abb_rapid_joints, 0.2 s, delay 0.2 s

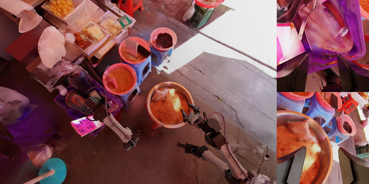R joints 44 64 66 -16 -11 -37, 264 -37 833, 55 80 -23, 76 -36 55, 60. L joints 62 72 85 -72 7 12, 132 532 750, 35 39 -85, 75 -66 0, 52. Camera 44 233 1671, 28 7 -96, 26 -97 0
T_ROB_R: MoveAbsJ [44.2,64.2,66.4,-15.6,-11.1,-37.1], vmax, fine, tool0;
T_ROB_R: g_MoveTo 60.0;
T_ROB_L: MoveAbsJ [62.1,71.6,85.0,-72.2,7.1,11.7], vmax, fine, tool0;
T_ROB_L: g_MoveTo 51.9;

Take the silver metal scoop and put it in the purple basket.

T_ROB_R: g_MoveTo 61.2;
T_ROB_L: MoveAbsJ [62.3,71.6,85.4,-71.9,7.8,11.8], vmax, fine, tool0;
T_ROB_L: g_MoveTo 52.5;
